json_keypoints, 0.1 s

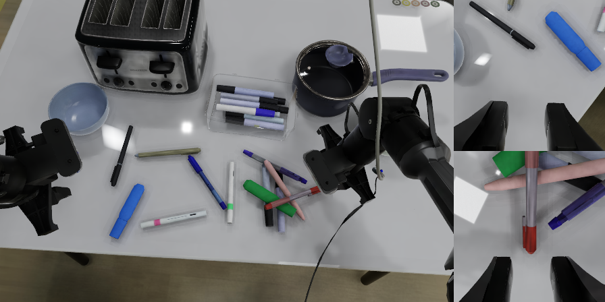R 344 -207 74, -6 13 -99, 90 43 0, 26. L 285 265 185, 31 -3 -95, -87 -40 -27, 25. Camera 111 -14 692, 42 1 -91, 3 -100 0
{"right": {"points": [351.2, -222.4, 193.2, 323.3, -217.1, 74.3, 365.0, -197.4, 74.4]}, "left": {"points": [247.3, 268.6, 298.7, 264.9, 255.4, 178.6, 304.5, 273.8, 191.0]}}

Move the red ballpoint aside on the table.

{"right": {"points": [351.3, -220.0, 180.9, 323.3, -215.0, 62.0, 365.7, -194.9, 62.1]}, "left": {"points": [247.2, 268.4, 298.0, 263.9, 255.2, 177.6, 304.3, 273.8, 190.1]}}
